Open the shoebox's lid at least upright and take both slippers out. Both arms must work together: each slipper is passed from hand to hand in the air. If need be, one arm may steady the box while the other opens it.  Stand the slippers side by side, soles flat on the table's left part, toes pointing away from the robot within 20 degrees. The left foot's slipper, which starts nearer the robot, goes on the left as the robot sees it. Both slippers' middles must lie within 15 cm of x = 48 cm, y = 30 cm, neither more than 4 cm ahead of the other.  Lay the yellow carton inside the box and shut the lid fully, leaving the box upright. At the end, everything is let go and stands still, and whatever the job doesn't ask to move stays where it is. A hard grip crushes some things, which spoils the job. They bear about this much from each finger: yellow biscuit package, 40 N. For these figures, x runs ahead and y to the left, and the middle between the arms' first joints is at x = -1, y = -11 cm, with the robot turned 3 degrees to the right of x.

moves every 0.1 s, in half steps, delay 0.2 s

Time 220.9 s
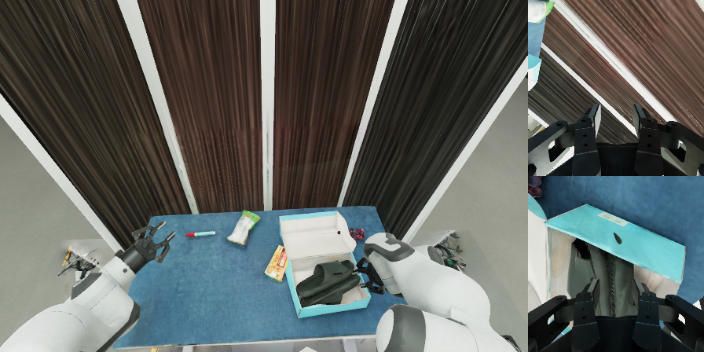C546 R585758359461590520539536415038e568622270 L415700380559501581443430542038e427623250

L503508476494500494500
L501504480
L501502486
L500500494
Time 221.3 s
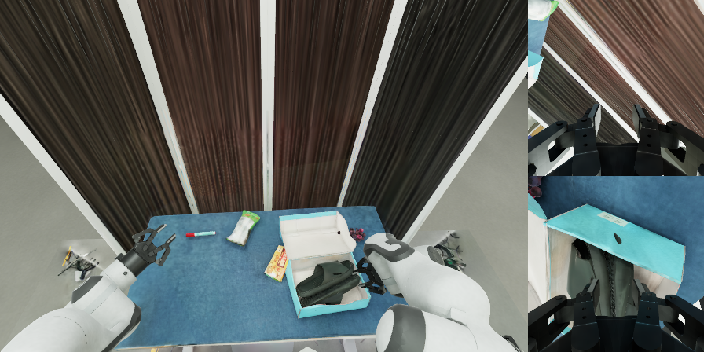C546 R585758359461590520539536415038e568622270 L416701377558501582440433543038e428623248

hold
hold
L500502504
L498502504
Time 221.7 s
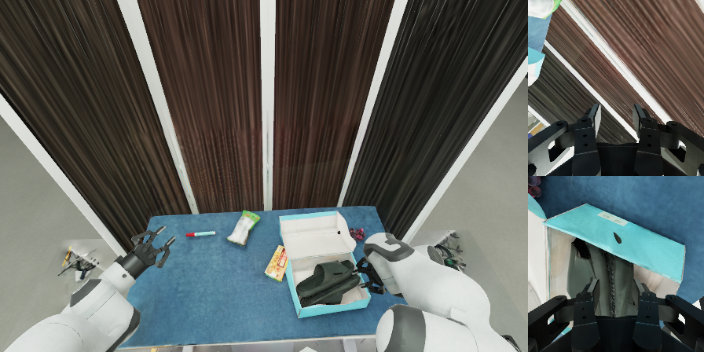C546 R585758359461590520539536415038e568622271 L416701376558501581440433544038e428624246

L498502504
L498502504
L498502504
L498502504
L498502504
R488524491 L498502504
R477548483500502500500 L498502504
R473558485 L498502504
R474562493
R480556503
R483552511504500494500
